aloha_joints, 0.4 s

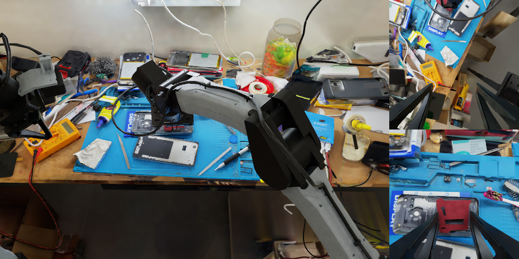R joints 45 143 122 -45 22 37, 453 52 40, 54 1 -84, 5 -100 2, 56. L joints 10 95 91 -82 19 75, 312 309 193, 13 -32 -94, -92 -40 1, 77. Camera -123 -5 703, 62 0 -78, 0 -100 -1
[0.177, 1.656, 1.589, -1.432, 0.338, 1.317, 0.79, 0.781, 2.493, 2.133, -0.781, 0.381, 0.648, 0.57]

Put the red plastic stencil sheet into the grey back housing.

[0.177, 1.656, 1.589, -1.432, 0.338, 1.317, 0.80, 0.781, 2.490, 2.138, -0.777, 0.382, 0.651, 0.43]
